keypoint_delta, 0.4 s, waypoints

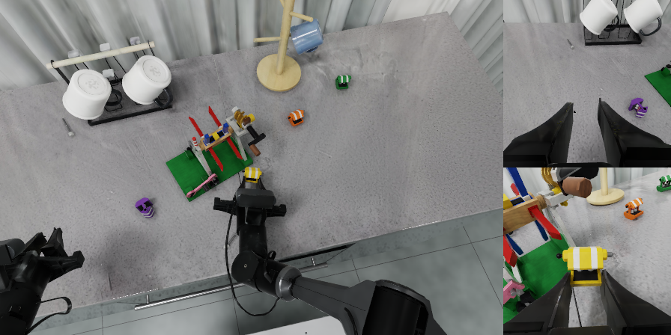R -8 707 267, -4 35 94, 98 20 -3, 29. L -371 581 112, -17 57 80, 98 -1 21, 25. Camera 759, -1 92 40, 100 1 0

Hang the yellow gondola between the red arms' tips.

R475504505526503501469490504 L500500500504500501496500499
